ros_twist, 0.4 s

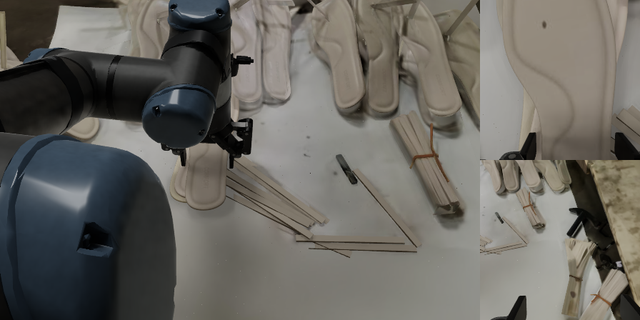R 372 -317 416, 47 -1 -88, -3 -100 0, 88. L 654 168 22, -1 2 -100, 16 -99 -2, 75. Camera 150 0 765, 57 13 -81, 21 -98 0

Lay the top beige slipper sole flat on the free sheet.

right_twist: {linear: {x: 0.000, y: 0.000, z: 0.000}, angular: {x: 0.00, y: 0.00, z: 0.00}}
right_gripper: {position: 0.088}
left_twist: {linear: {x: -0.001, y: 0.000, z: -0.003}, angular: {x: 0.00, y: 0.00, z: 0.00}}
left_gripper: {position: 0.035}
